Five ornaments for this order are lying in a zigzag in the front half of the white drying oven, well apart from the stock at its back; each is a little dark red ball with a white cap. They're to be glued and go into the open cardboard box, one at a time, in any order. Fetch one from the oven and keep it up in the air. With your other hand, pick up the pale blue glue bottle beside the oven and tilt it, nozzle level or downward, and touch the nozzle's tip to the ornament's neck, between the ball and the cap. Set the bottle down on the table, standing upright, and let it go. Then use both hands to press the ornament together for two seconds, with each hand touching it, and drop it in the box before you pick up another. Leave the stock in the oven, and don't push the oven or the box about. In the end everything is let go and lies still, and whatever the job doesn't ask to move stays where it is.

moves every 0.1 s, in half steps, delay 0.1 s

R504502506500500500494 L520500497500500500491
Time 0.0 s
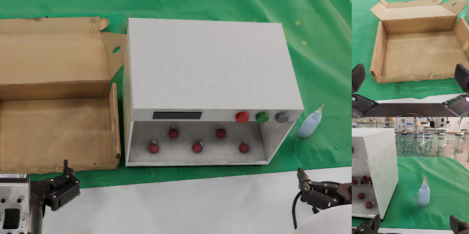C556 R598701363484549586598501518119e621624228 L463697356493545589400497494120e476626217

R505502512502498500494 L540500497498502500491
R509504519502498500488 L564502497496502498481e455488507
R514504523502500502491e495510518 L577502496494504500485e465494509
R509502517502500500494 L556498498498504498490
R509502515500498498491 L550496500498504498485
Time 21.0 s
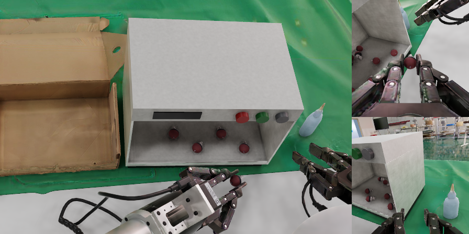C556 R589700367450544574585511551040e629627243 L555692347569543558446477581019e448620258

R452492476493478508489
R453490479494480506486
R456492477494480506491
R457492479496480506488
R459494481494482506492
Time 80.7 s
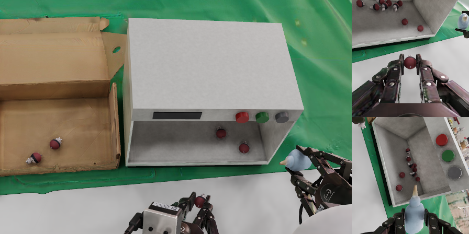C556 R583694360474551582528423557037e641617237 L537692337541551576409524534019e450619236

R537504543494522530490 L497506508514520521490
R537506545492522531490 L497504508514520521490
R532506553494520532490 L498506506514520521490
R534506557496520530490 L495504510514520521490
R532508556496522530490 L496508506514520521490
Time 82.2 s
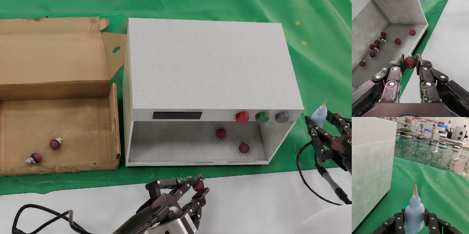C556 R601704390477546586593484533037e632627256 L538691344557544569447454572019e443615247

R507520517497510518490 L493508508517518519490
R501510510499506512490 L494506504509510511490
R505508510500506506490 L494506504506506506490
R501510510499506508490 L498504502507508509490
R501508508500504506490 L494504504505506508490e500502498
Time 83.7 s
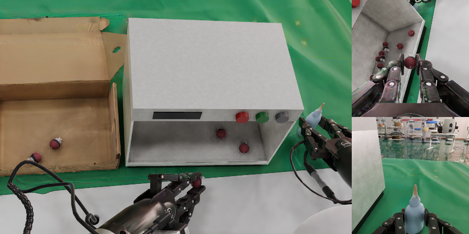C556 R602712393478544587597500525039e625631262 L538692345561543567468437570019e441614251

R504500502500500500525
R502498502500500500509
R502496502
hold
hold
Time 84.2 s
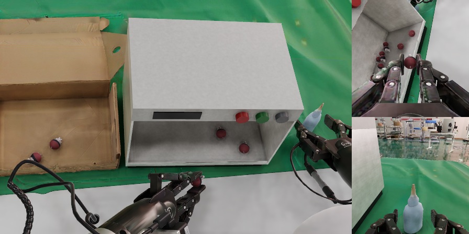C556 R602713394478545587597499525066e625631262 L538691346561543567468437570019e442614251

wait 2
R503492482
R509482465
R518476445
R519470437
R516474445
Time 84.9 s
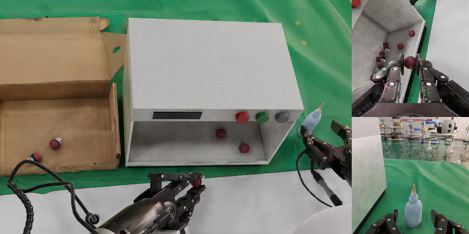C556 R604708386478544587597499525066e628629254 L538691346561543567468437570019e442614251

R508474442500498502500
R505470438500496502500
R502478446
R479480454498492504490
R459480451497486508490
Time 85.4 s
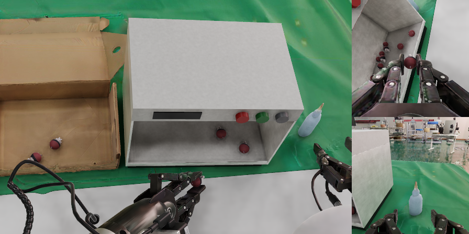C556 R605702373475544586596500527065e634623241 L538691346561543567468437570019e442614251

R465484461498488506492
R456492469496488506488
R440492472495482508490e516488501
R453494479497486508493e508494503
R455494485497488508489
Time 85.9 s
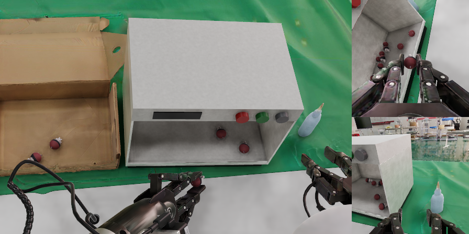C556 R594699365463545581592507538049e640619238 L538691346561543567468437570019e442614251

R439498483497482508490
R455496491500488506493
R456500493498488504489
R441502490494484506491
R433498489495482508487
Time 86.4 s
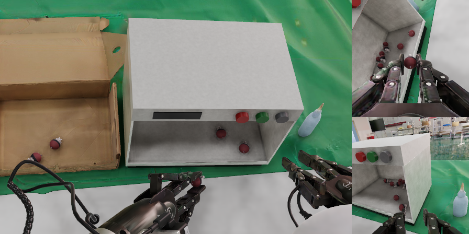C556 R582698361452544576587513547036e642618242 L538691346561543567468437570019e442614251

R434498491495482508491
R439500489496484506488
R442498492496484506491
R443498488496484506489
R447498490496486504493
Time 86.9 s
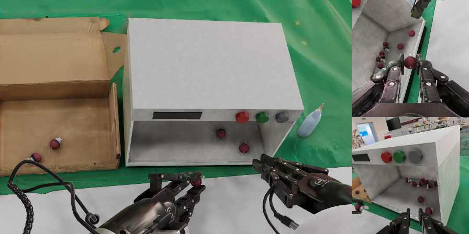C556 R566698358438544566578522559018e645618251 L538691346561543567468437570019e442614251

R449500490496488504494
R453500490498488504500
R457498491498488504500
R457498489496490504500
R459496489498492502494
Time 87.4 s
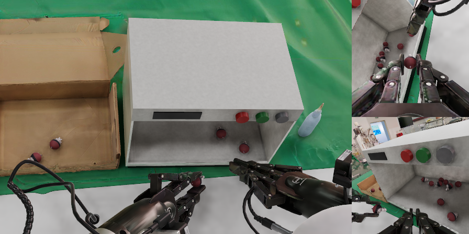C556 R554698356430544557570526566007e646618259 L538691346561543567468437570019e442614251

R463498489498494502494
R465496487498494502500
R467494486
R469494488
R473494488498498502500
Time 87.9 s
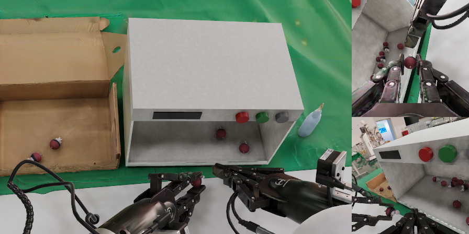C556 R544697352427544552566528569000e645619263 L538691346561543567468437570019e442614251

R483498491
R486498495
R486498495
R484496493500498502500
R487496491
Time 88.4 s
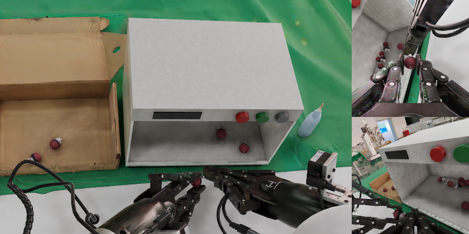C556 R540696351426544551566529569000e644619263 L538691346561543567468437570019e442614251

R489498489
R491498491
R493498491
R493498491
R495498492
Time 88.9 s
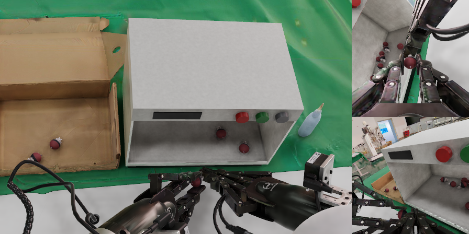C556 R539696349426544551566530569000e644619262 L538691346561543567468437570019e442614251

R494498494
R494498494
R494498494
R494498494
R494498494
R494498496
R494498496
R494498496
R494498496
R494498496
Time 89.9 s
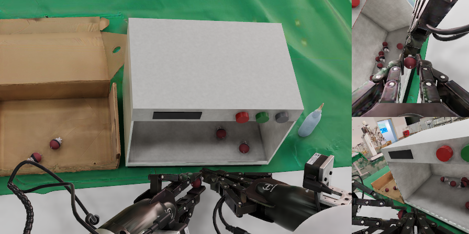C556 R539696349426544551566530569000e644619262 L538692345561543567468437571019e442614251

R494498496
R494498496
R494498496
R494498496
R494498496
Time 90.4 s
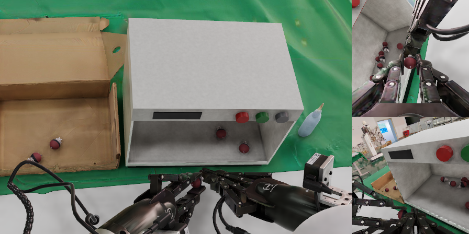C556 R539696349426544551566530569000e644619262 L538692345561543566468437571019e442614251

R494498496
R494498496
R494498496
R494498496
R496498496
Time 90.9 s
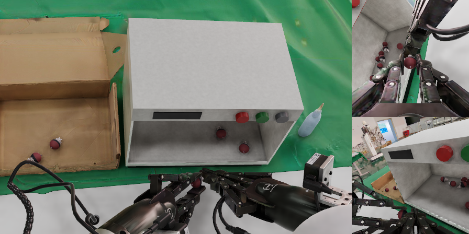C556 R539696349426544551566530569000e644619262 L538692345561543566468437571019e442614251

R496498496
R494498496
R494498496
R496498496
R496498496
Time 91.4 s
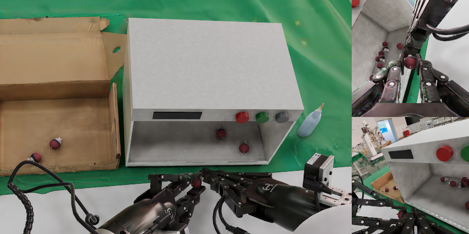C556 R539696349426544551566530569000e644619262 L538692345561543566468437571019e442614251

R494498496
R494496498
R502500502
R507502509
R513506517 L482498503498494500490
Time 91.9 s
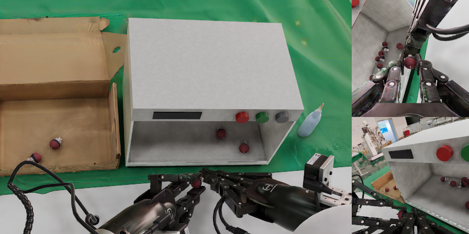C556 R539696349426544551565530570000e644619262 L538692345561544566468437571019e442614251

R518508523 L464496503496488498490
R533504520500502498514 L444496500492480493490
R539498513500504498505 L430496501488476493490
R537498509 L444496500490480495490
R539500509502506498500 L444494500492480495490
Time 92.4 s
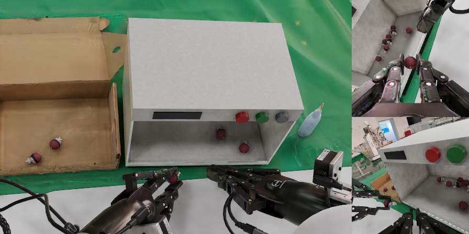C556 R543696351425543550564530570005e645618263 L526691347552545572455442568019e440612244

R549502514504508496506 L436496499490478493490
R547504513502508496507 L442498500492480493490
R555504516502512496512 L442496502492480493490
R565502519504514494509 L434496501491476491490
R557506514502512496506 L446494502494482496490
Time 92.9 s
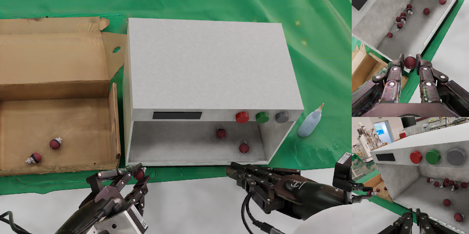C556 R553696353429543556569526567010e647617258 L510690348540548578439451562019e438608238

R561506517502514494510 L448496502494482496490
R571506521504516494509 L435496505493476491490e493484481
R555504516504512496507 L450496504494484494490e495488486
R557506516502514494510 L451498506494482494490
R569506519502516494509 L437500511493476491490
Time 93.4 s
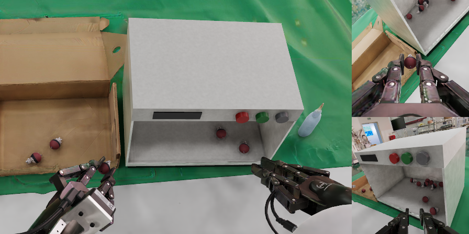C556 R565696355436543563575522562022e647616251 L497689349530550581427458553019e437604235

R551504514502512496506 L457498507494484496490
R551506514502512494510 L459498513494484496490
R565506519504516494508 L448500520495478490490
R575506522505518492512 L440500532497476490490
R573510519503516492509 L441506534495476492490
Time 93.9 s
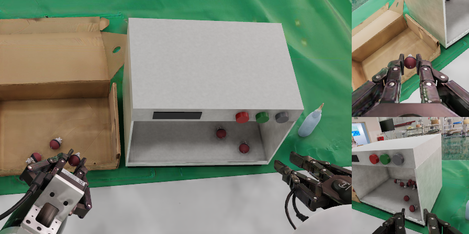C556 R577696359445543571582516554036e646616245 L484690352519553582415467541019e435602236

R571510521503516492512 L451508542496478494490
R568508523502516494508 L461510545496480494490
R565510521502516494511 L470512548496482494490
R565510523503516492507 L476512550498484494490
R558512524500516494510 L480514549498486494490
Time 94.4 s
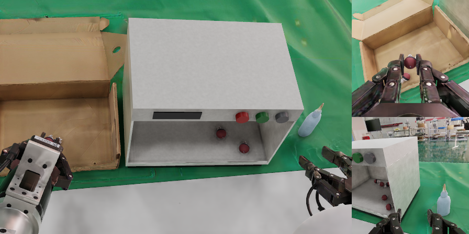C556 R593697364457543579589509544054e643617241 L471694363505557582405476522019e436606243

R556512524500516494507 L481518545498488496490
R550512528501514492508 L483518541498488496490
R546512531502514494505 L485522537498488496490
R536514535502512494506e471524508 L487522535500490498490
R530516534500512494500 L490524531498492498490
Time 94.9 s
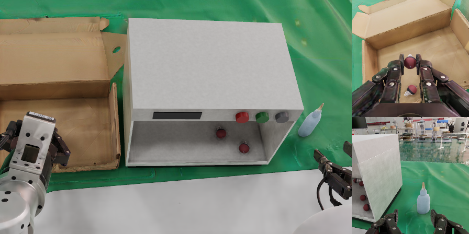C556 R603700369468544584594504534065e639620240 L466699373498558582403481512019e441613250

R521514538502510496500 L492528525498494498490
R511516535502508496500 L494524524500496498490
R506516533500508498500 L497526518500496498490
R504512530500506498500 L495524516
R505508518 L497516508
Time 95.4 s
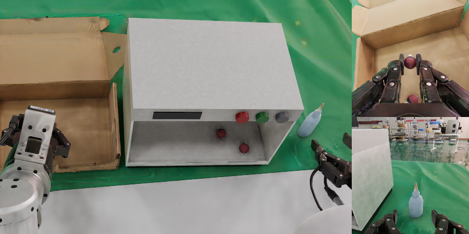C556 R605703377474544586596501528068e633625244 L465705379495558581402482507019e446618255

R507510517 L497514508498498498490
R507512517498504498500 L497514510
R505510514 L501512508
R503508512 L500510506500498500490e516512501
R505508512500504498500 L499508508
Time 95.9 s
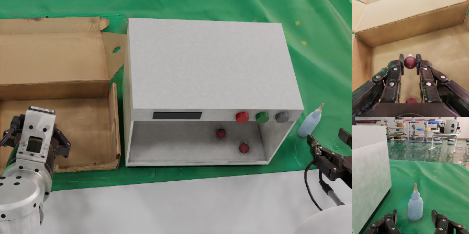C556 R604705380476544586596500527068e631627247 L465709381495559581402483506019e448620256

R505508512 L500512504
R507508513 L498514502
R511508515500504498500 L498512504500498500490
R507506511 L500508504
R510504507 L500504502500498500526
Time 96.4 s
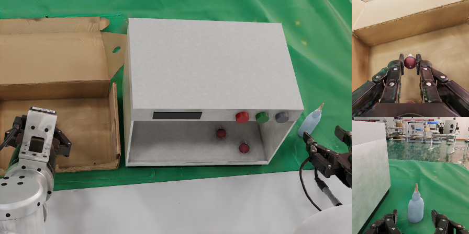C556 R603707383477544587596499526068e628628249 L464712382494559581401483505019e451623257

R512502505 L498500502500500500526
R512502503 L500500502500500500520
R510502503 L500500502500500500507
R510502503
R508502503
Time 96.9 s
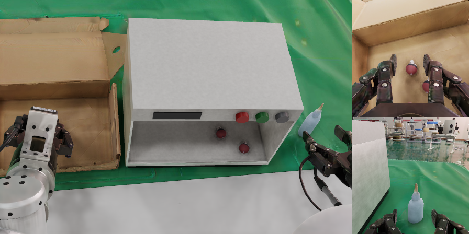C556 R603707383477544587597499526068e628629249 L464712382494559581401484504043e452623257

R506502500
hold
hold
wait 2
L501486484500502498500
L502474468502504498500
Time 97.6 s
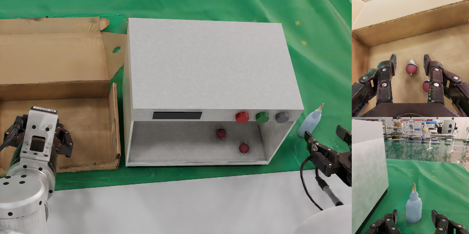C556 R604707383478544587597499525068e628629250 L465711382494559581401484504043e451622256

L504456442502508498489
L512444425502510496489
L520452425504508496488
L531468432502508496493
L530478440500506496500
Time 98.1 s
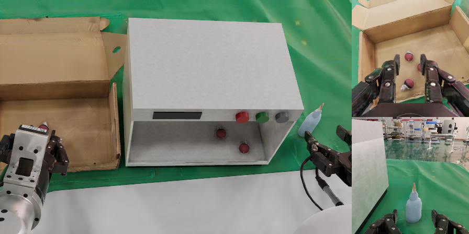C556 R604707383478544587597499525068e628629250 L467701368501557582401486510031e443615243

L536484447502506498500
L550494448502506498500
L543500457
L550500472500504496500
L564498481502506496500
